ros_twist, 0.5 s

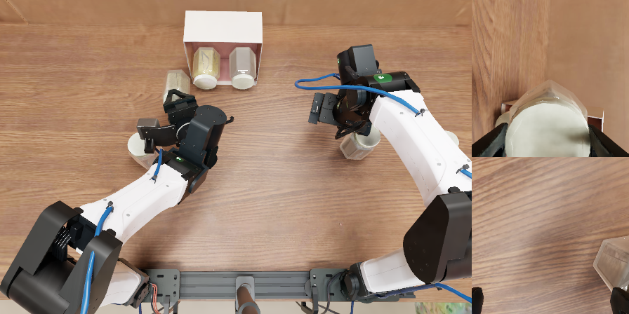R 378 -212 124, 25 -3 -97, -24 -97 -3, 87. L 401 163 160, 85 39 -35, 37 4 93, 54. Camera 63 35 791, 31 -2 -95, 0 -100 2

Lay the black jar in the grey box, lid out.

right_twist: {linear: {x: -0.042, y: -0.113, z: 0.011}, angular: {x: -0.01, y: 0.39, z: -0.04}}
right_gripper: {position: 0.088}
left_twist: {linear: {x: 0.026, y: -0.122, z: -0.055}, angular: {x: 0.02, y: -0.26, z: -0.12}}
left_gripper: {position: 0.013}
